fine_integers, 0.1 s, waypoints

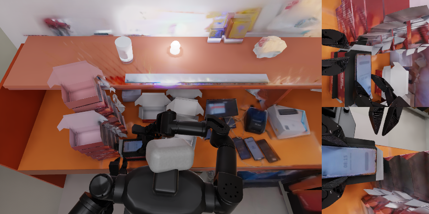R 310 187 147, -15 53 -84, 98 17 -7, 74. L 214 260 173, 82 11 -56, 14 -99 1, 18. Camera -101 19 1321, 52 3 -85, 9 -100 2
30975,18669,14664,-17099,-19899,-4319,7435,21435,26045,17331,-27126,-1990,-14482,1767

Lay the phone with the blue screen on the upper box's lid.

30854,18675,14065,-17089,-19902,-4279,5996,21451,26134,17323,-27144,-1961,-14494,1900
